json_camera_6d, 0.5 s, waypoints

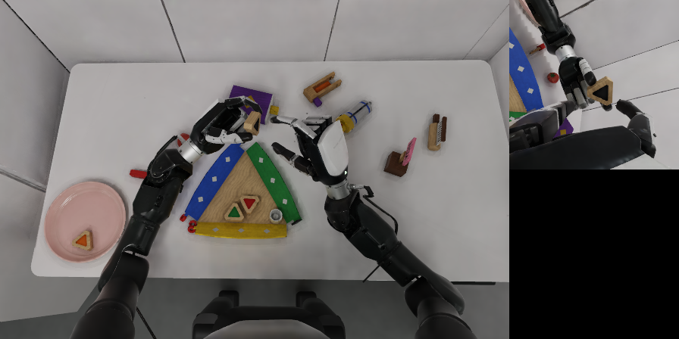R 42 -68 691, -89 -31 33, -5 -67 -74, 55, tips -13 114 173, -11 192 169, -14 119 104, -35 126 109, -55 129 107. L -4 -92 705, 79 22 -57, 36 -92 14, 41, tips 3 119 176, 1 182 172, 10 120 106, 31 124 110, 49 127 105. Camera 849, -3 -32 -95
{"right": {"position": [0.042, -0.068, 0.691], "rotation": [-0.450, 0.677, -0.582, -0.048, -0.669, -0.741], "gripper": 0.055, "thumb": [-0.013, 0.114, 0.173], "index": [-0.011, 0.192, 0.169], "middle": [-0.014, 0.119, 0.104], "ring": [-0.035, 0.126, 0.109], "little": [-0.055, 0.129, 0.107]}, "left": {"position": [-0.004, -0.092, 0.705], "rotation": [0.492, 0.314, 0.812, 0.357, -0.923, 0.140], "gripper": 0.041, "thumb": [0.003, 0.119, 0.176], "index": [0.001, 0.182, 0.172], "middle": [0.010, 0.120, 0.106], "ring": [0.031, 0.124, 0.110], "little": [0.049, 0.127, 0.105]}}

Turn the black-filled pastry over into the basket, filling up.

{"right": {"position": [0.024, -0.078, 0.696], "rotation": [-0.428, 0.699, -0.572, -0.068, -0.656, -0.752], "gripper": 0.062, "thumb": [-0.013, 0.115, 0.173], "index": [-0.011, 0.191, 0.169], "middle": [-0.014, 0.119, 0.104], "ring": [-0.035, 0.126, 0.109], "little": [-0.055, 0.129, 0.106]}, "left": {"position": [-0.005, -0.092, 0.705], "rotation": [0.492, 0.312, 0.813, 0.357, -0.924, 0.138], "gripper": 0.032, "thumb": [0.003, 0.118, 0.176], "index": [0.001, 0.182, 0.172], "middle": [0.010, 0.120, 0.106], "ring": [0.031, 0.124, 0.110], "little": [0.049, 0.127, 0.105]}}
